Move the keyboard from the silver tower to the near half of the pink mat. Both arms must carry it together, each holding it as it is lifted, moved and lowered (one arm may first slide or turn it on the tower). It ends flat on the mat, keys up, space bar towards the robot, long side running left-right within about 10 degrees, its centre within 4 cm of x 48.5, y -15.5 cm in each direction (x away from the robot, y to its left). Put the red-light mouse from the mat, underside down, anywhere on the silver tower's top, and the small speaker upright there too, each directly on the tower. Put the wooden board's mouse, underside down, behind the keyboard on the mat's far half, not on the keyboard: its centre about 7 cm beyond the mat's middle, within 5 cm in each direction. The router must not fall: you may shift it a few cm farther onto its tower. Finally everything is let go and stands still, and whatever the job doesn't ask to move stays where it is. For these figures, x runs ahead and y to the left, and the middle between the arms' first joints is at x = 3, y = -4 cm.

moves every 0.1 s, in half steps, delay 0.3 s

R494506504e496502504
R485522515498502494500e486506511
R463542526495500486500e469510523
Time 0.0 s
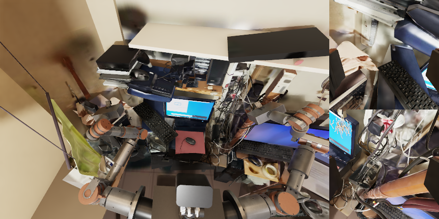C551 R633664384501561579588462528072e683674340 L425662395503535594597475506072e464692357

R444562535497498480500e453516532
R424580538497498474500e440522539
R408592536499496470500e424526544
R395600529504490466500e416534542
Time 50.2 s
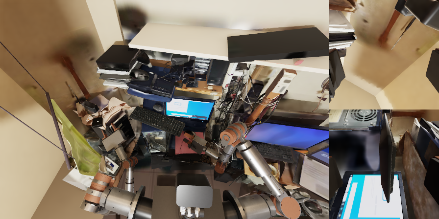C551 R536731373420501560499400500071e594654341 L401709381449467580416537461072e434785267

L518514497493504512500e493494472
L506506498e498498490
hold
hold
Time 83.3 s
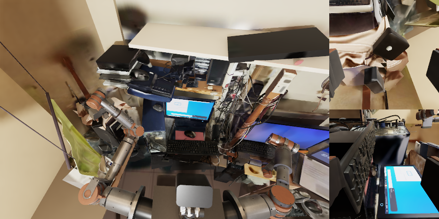C551 R621778356404500526500400500066e690701338 L394690389463591516438489422073e458687360

L498502500
L496502500
L496502500
L496502500500498500500
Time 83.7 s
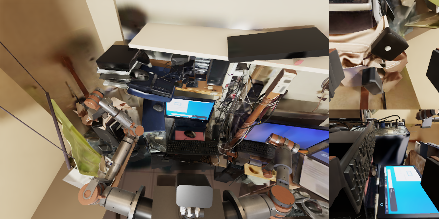C551 R621778356404500526500400500066e690701338 L393690389464592516439490422073e458686360

L496502500
L496502498498498498500
L496502498
L496502500
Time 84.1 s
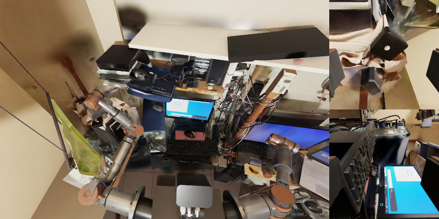C551 R621778356404500526500400500066e690701338 L392690389464592516439490421073e458686360

L496500500
L496502500500498498500
hold
hold
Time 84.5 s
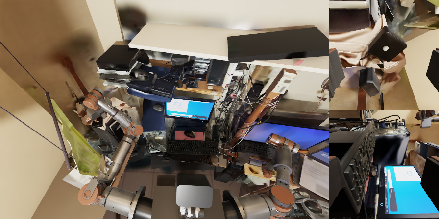C551 R621778356404500526500400500066e690701338 L391691389465592514440489421073e457686360

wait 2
Le500500500
L498500500498504500500e498500500
L496502502494510500500e496498502
L494504502492516500500e494498502
L492506502492520500500e492498504
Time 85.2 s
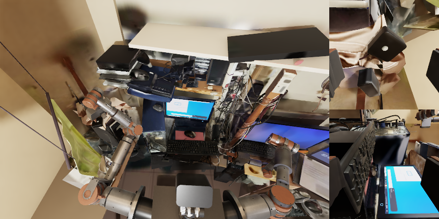C551 R621778356404500526500400500066e690701338 L390691389465593514440490421073e456686360

L490508504490524500500e490496504
L488508505486528499500e486494505
L488510505486532499500e484494507
L486510505486536499500e484496505
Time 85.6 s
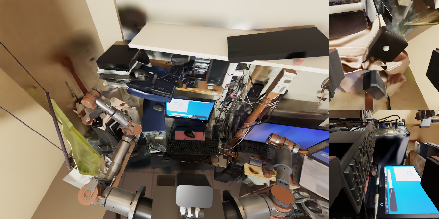C551 R621778356404500526500400500066e690701338 L389692390467593513430485430073e455685361

L486510505484538499500e482494507
L484512507484540497500e480494507
L484514507484542497500e480492507
L484514505484546497500e480494505
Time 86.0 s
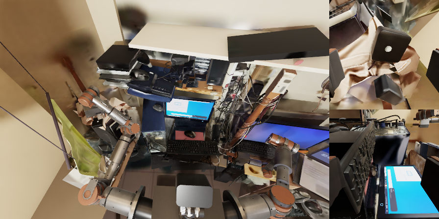C551 R621778356404500526500400500066e690701338 L386694391470595510415478452073e452684362

L484514505486548497500e478492507
L482514505486548495500e478492505
L484514507486548495500e476490505
L484514507486550495500e476492505
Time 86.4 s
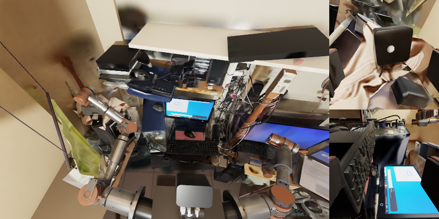C551 R621778356404500526500400500066e690701338 L383697392476597507404477487073e447682363

L484514505486550495500e476494505
L484514505490550494500e476494505
L486514505490550492500e476494505
L486512505490548492500e476492505
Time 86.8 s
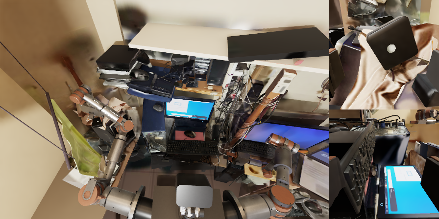C551 R621778356404500526500400500066e690701338 L379701394482598504407482532073e442681365

L486512505492548492500e478492503
L488514503494546492500e480494503
L488512503496544494500e482496503
L488510505496542494500e480496503
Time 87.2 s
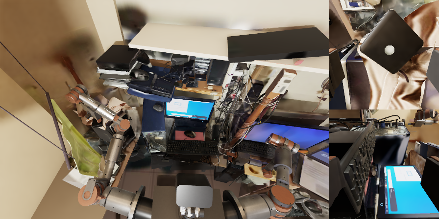C551 R621778356404500526500400500066e690701338 L377703395488599502422490562073e438679366

L490510504496538494500e480496503
L492510502496536494500e484496501
L492508502498532494500e486496501
L492506502500526494500e486496501
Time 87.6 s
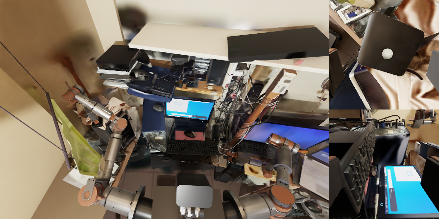C551 R621778356404500526500400500066e690701338 L374706396493600501447496585073e434678366

L494506500498522496500e490498500
L496506500498520498500e492498500
L498504502500514498500e494498500
L498502502500506498500e496498500
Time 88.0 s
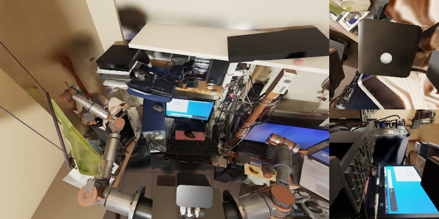C551 R621778356404500526500400500066e690701338 L373707396498600500468499595073e431677367

Le498500500
hold
hold
hold
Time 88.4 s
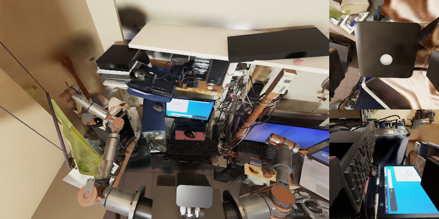C551 R621778356404500526500400500066e690701338 L372708396499600499475500597073e429677367

hold
L504498496500498506500e514508499
L517494485497486520500e548526498
L535486472496474538500e588552492
L556478459500466552500e617576478
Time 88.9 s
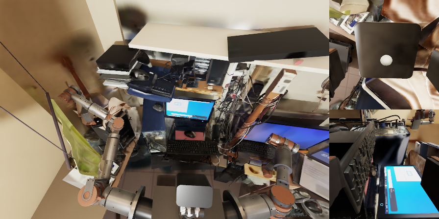C551 R621778356404500526500400500066e690701338 L372708396498600500475500597073e431678366

L578472450511464560500e634594462
L595468441521470559500e635600444
L603468437526476551500e625596430
L595476437530482541500e603582427
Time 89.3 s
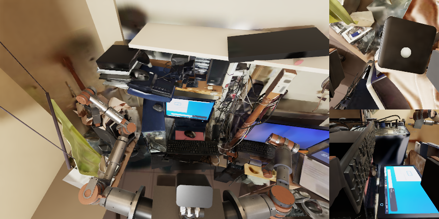C551 R621778356404500526500400500066e690701338 L381704389468595497456488589073e449690363

L576484448527488529500e575562434
L547492468517496515500e544536458
L517498487504500504500e515512485
hold
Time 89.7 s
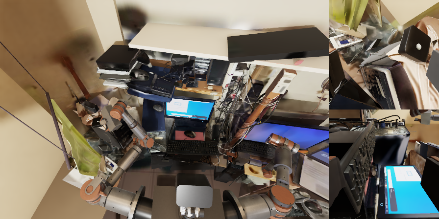C551 R621778356404500526500400500066e690701338 L403697374435576507451451572073e474708349

hold
hold
hold
L496504502502498502500e498508500
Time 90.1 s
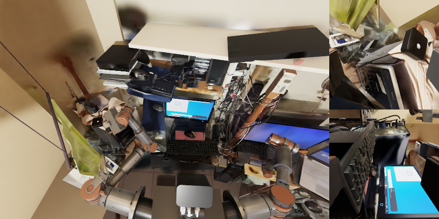C551 R621778356404500526500400500066e690701338 L405697373434574508451449571073e478713345

L482514507506494508500e494530498
L467530512511490516500e486558495
L453542514517486523500e479584487
L443548515521484529500e471604477
L441550515525486531500e464618468
L443548513530490535500e458626452
